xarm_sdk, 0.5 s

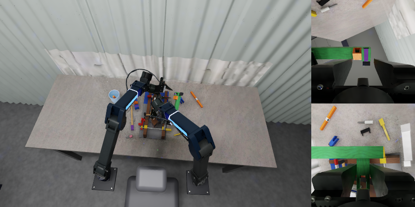R 343 -97 210, 32 -23 -92, -91 18 -36, 24. L 476 -94 272, -6 -94 -33, 91 -19 37, 49. Camera -82 -27 1173, 47 2 -88, 4 -100 0
right.set_servo_cartesian([342.9, -96.9, 210.1, -158.4, -8.5, -104.8])
right.set_gripper_position(242)
left.set_servo_cartesian([475.8, -94.1, 272.5, 131.8, 60.1, 34.3])
left.set_gripper_position(493)

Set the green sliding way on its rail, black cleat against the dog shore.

right.set_servo_cartesian([342.8, -97.0, 209.9, -158.4, -8.5, -104.8])
right.set_gripper_position(0)
left.set_servo_cartesian([474.6, -124.2, 257.8, 134.0, 60.1, 36.9])
left.set_gripper_position(498)
